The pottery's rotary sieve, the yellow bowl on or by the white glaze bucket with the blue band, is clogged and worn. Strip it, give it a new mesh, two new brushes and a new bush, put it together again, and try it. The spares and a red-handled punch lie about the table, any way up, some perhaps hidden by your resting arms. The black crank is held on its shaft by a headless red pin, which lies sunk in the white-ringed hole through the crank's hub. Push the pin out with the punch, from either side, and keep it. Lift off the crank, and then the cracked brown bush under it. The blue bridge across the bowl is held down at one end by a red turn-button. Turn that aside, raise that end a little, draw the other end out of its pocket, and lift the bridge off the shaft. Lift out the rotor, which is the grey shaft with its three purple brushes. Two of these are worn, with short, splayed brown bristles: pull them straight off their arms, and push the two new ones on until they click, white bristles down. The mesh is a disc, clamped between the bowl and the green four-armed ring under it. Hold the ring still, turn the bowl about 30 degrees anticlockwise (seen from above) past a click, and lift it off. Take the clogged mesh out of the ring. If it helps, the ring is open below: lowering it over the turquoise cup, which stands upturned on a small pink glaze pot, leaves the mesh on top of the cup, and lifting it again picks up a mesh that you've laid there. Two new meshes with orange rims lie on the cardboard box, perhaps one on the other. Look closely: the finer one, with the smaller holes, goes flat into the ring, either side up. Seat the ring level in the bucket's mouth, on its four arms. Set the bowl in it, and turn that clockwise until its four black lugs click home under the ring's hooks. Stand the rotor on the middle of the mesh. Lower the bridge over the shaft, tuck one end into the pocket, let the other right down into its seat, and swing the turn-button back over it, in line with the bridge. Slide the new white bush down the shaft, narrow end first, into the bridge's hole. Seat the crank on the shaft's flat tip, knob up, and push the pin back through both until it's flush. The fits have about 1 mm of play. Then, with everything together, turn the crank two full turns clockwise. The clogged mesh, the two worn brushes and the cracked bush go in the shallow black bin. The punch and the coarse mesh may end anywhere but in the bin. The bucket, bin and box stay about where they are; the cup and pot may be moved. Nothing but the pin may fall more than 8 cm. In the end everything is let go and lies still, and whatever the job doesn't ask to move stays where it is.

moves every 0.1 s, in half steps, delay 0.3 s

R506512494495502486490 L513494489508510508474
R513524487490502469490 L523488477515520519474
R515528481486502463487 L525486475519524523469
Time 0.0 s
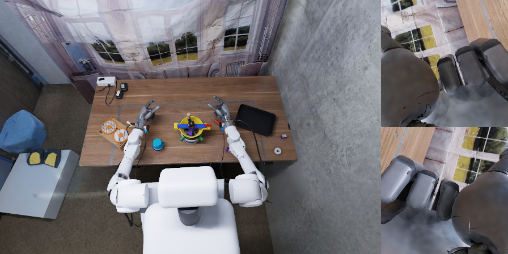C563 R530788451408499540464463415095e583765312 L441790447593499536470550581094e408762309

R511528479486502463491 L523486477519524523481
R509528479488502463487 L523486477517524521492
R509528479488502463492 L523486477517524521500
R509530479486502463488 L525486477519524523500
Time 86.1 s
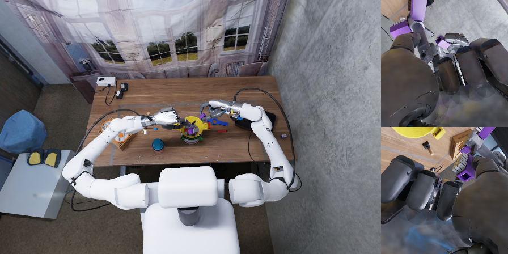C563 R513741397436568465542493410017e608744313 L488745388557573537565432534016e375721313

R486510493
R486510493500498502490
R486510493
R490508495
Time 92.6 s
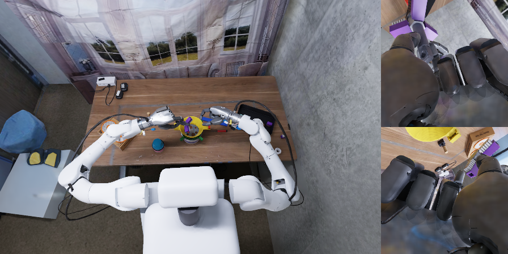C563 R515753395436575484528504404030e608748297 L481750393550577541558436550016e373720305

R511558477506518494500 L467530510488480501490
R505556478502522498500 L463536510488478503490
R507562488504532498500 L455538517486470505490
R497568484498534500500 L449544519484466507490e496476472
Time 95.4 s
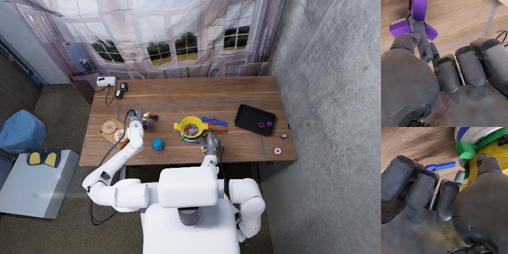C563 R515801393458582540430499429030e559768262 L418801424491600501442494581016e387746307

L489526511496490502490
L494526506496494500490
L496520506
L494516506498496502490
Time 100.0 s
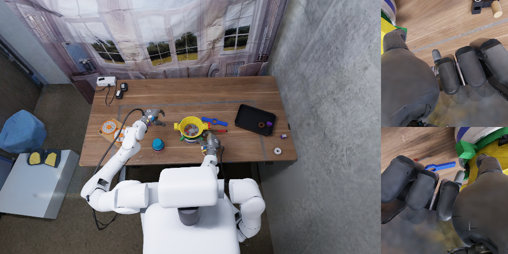C563 R516801393459582540430499429030e559768262 L455785415524597503478502598055e386747298

L520502495502508494500
L524502493502508492500
L525504491500508492500
L520502493500506494500
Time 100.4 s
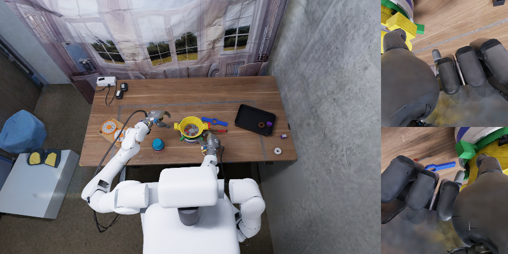C563 R516801393459582540430499429030e559768262 L462785412530595502488501599055e386749296

L516502495502506496500
L516502495502506496500
L516504495500506496500
L516504495500506496500
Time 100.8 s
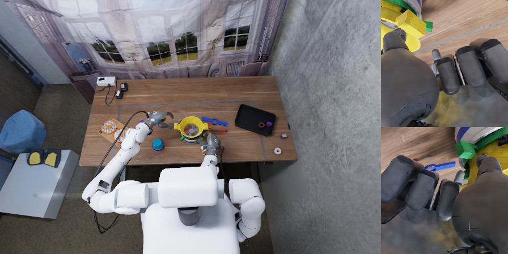C563 R516801393459582540430499429030e559768262 L466785411534594502493500600055e387749296

L516502497
L510500499
L506500500
hold
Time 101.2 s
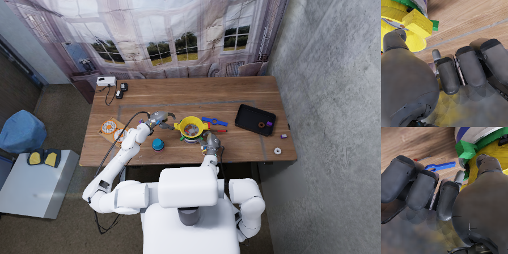C563 R516801393459582540430499429030e559768262 L469785410536593501497500600055e387750296

hold
R498520506502500498500 L508520500500500496500
R493540512502502496500 L512540499
R491548510 L512550495
R492540508 L512546495
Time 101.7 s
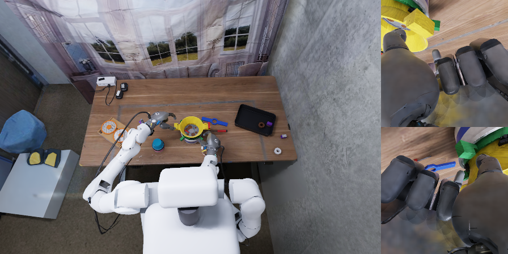C563 R516801394459582541430500429030e559768262 L470786410537593502498499600055e388750296

R496520506500500500468 L508526496498500498460
R500508502500500500468 L504512498498500498460
R500500502502498500491 L502502500500500500466
R500498500502498500491 L502502498500500500466
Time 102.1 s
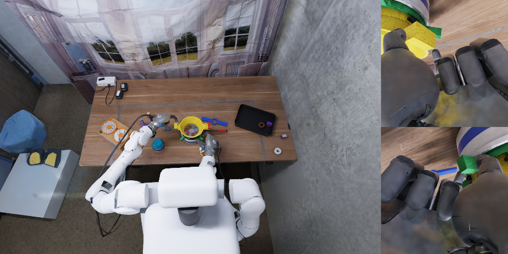C563 R514809395460582541429501430021e557768263 L472793410538593502497499600046e390752295

R500498500500500500491 L502502498500500500466
hold
hold
hold
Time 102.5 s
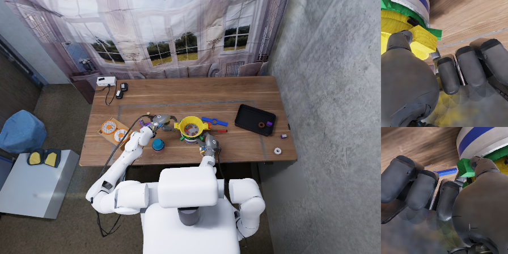C563 R514810396460582541429501429013e557768263 L472794410538593502497499600038e390752295

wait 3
L501502488498486500490
L503502476500474500490
L506502468500468498490
L506502466498468498490
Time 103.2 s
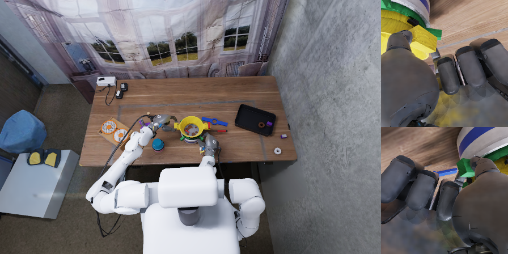C563 R514810396460582541429501429013e556768263 L472794409538593502496499600038e390753294

L508500466498470498490
L512500469498470498490
L516502469500470498490
L520500469500470498490
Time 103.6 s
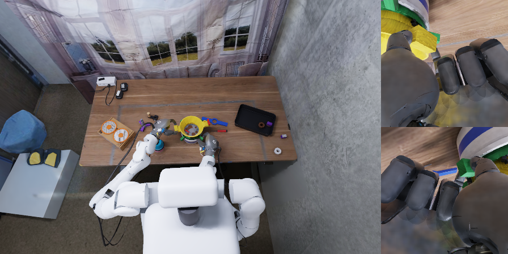C563 R514809396460582541429501429013e556768263 L472794404536593510475499597038e395757287

L520498471498470496490
L522496473498472496490
L517482485500486498490
L514472495
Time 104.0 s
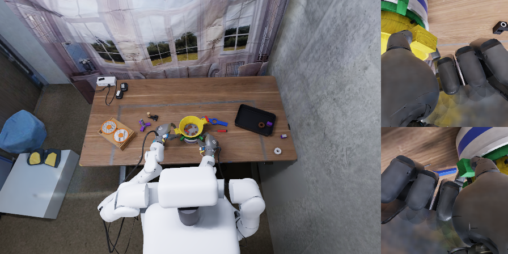C563 R514809396460582541429501429013e556768263 L474794399532593518454498589038e403763282

L508470502e514506501
L506474502e518508493
L502480500
L500480502
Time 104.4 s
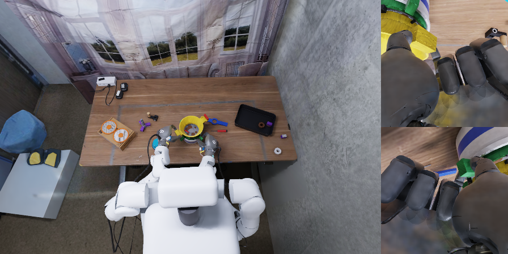C563 R514809395460582541429501429013e556768263 L476791396531593521446499584038e409767283

L498478506
L498476506e518508495
L498476506e523510489
L498486504
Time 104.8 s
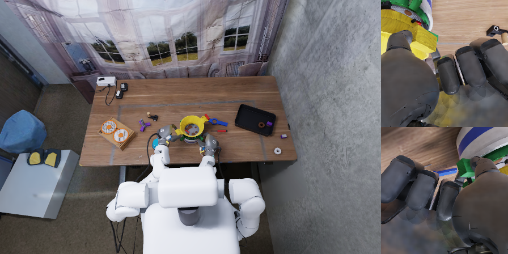C563 R514809396460582541429501429013e556768263 L476788395532593520446500584038e411768282

L496492504
L496494504
L496492506
L496492506
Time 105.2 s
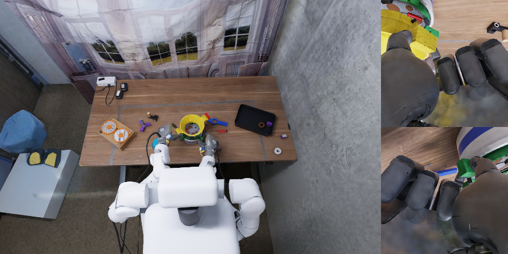C563 R514809396460582541429501429013e556768263 L477786396532593520447500585038e413769281

L496492506
L498494504
L498496504
hold
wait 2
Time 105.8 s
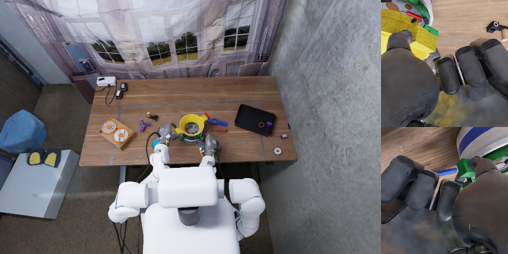C563 R514809396460582541429501429013e556768263 L476785396532593521446499584038e413769281

hold
L472504506
L443508513
L415510517500498502490
L441506511
L452502531500500502490
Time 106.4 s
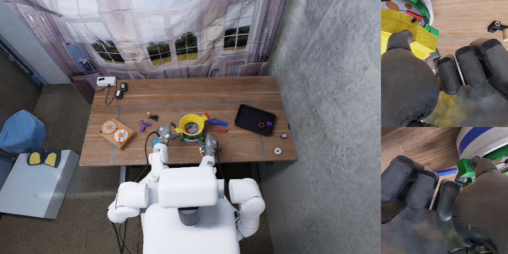C563 R514809396460582541429501429013e556768263 L474785397533592520447500585038e411768281

L465500550500506500490
L448496567
L454502573502502502490
L466512574502506502490
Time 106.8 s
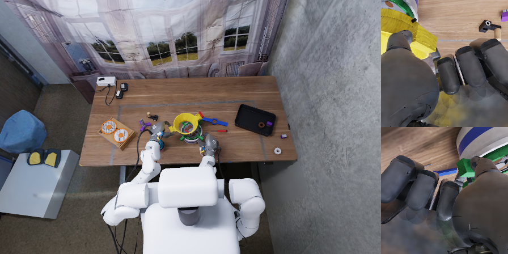C563 R514809396460582541429501429013e556768263 L465787401534592519449501586038e406765279

L470518574
L466530566502502502490
L467544556500504500490
L463556550
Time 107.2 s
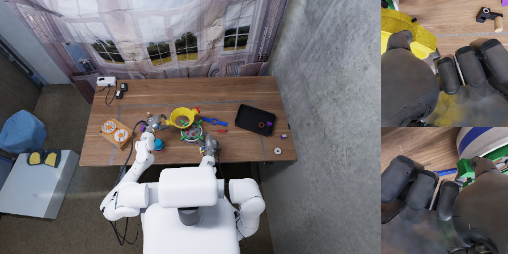C563 R514809396460582541429501429013e556768263 L459788414534592518453500588038e403764286

L470536530
L466542528498500502490
L462546536
R502502498 L454552537500498502490
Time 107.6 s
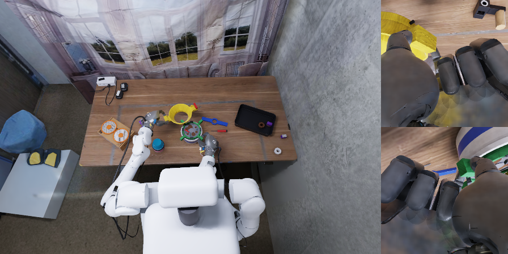C563 R514809396460582541429501429013e556768263 L455796424535592517456500590038e403763292

R504502498 L456540533
R506504498 L458532530502494504490
R506504498 L460528526504494504490
R508504498 L461524524504492504490
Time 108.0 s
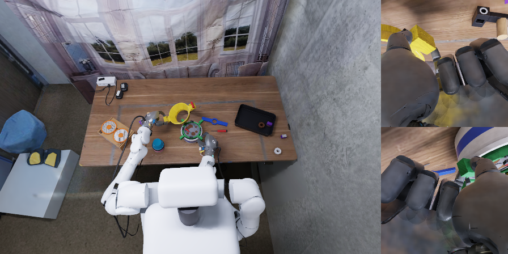C563 R513809396460582541430501429013e556768263 L453804427537592515460502591038e404763294

R508504498 L461520522502492504490
R508504498 L461514522502492504490
R508504498 L463512520502492504490
R508504498 L465512518502492504490
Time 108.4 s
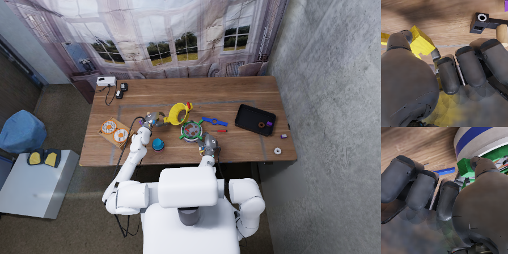C563 R513809396459581541430501429013e556768263 L452810429537592515460501592038e404763296

R508504498 L467512516504492502490
R508504498 L467514516504492502490
R508504498 L467510514502492504490
R508504498 L467506512500492504518
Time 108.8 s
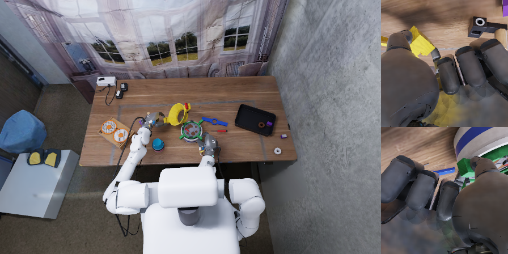C563 R513809396459581541430501429013e556768263 L451813430537592515460501592038e405764297

R508504498 L471500512502494504518
R508504498 L471500512502494504515
R506502500 L490504501
R506502500 L496508498
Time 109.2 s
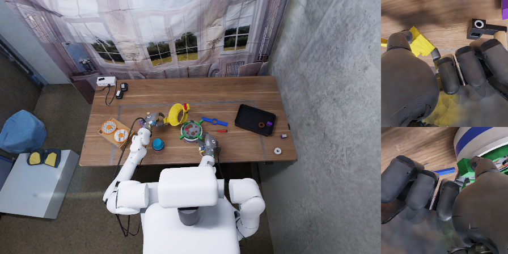C563 R513809396459582541430501429013e556768263 L449814431536592516459500591043e405764297

R504502500 L498506498
L498504498
hold
hold
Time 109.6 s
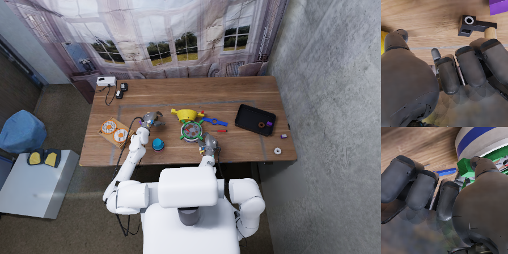C563 R514809396460582541429501429013e556768263 L447814432535592517457499590050e405763297

hold
hold
L508490506487494489508
L515478515475488480508
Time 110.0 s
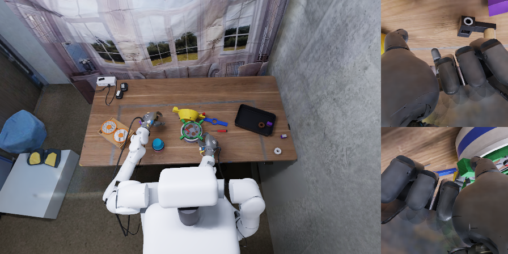C563 R514809396460582541429501429013e556768263 L446814432534592517457499590050e405764298

L518458529475484479505
L520452533477484479500
L520458531475486477500
L520462531473486476500
L516468531473484478500
